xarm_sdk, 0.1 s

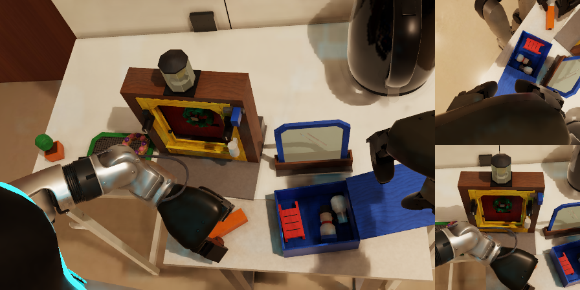R 253 -265 188, -23 27 -93, 75 67 0, 26, tips -30 66 127, -27 99 122, -56 44 54. L 210 -5 15, 19 -16 -97, -70 -72 -1, 19, tips 6 73 130, 2 98 133, 43 41 59. Camera 22 -196 708, 44 27 -86, 21 -96 -20
right.set_servo_cartesian([253.0, -264.8, 187.8, 179.8, -20.9, 131.9])
right.set_gripper_position(236)
right.move_thumb(-30.1, 65.8, 126.8)
right.move_index(-26.5, 99.4, 121.8)
right.move_middle(-56.1, 44.4, 54.1)
left.set_servo_cartesian([210.4, -4.7, 15.0, -179.1, -14.5, -44.3])
left.set_gripper_position(165)
left.move_thumb(6.4, 72.6, 129.6)
left.move_index(2.5, 98.0, 132.6)
left.move_middle(43.0, 41.0, 58.7)

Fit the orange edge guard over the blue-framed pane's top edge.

right.set_servo_cartesian([249.0, -228.4, 190.6, 169.0, -21.8, 139.4])
right.set_gripper_position(300)
right.move_thumb(-30.1, 65.9, 126.8)
right.move_index(-26.3, 98.9, 121.6)
right.move_middle(-56.0, 44.4, 53.8)
left.set_servo_cartesian([210.3, -6.4, 46.6, -182.0, -14.8, -42.8])
left.set_gripper_position(0)
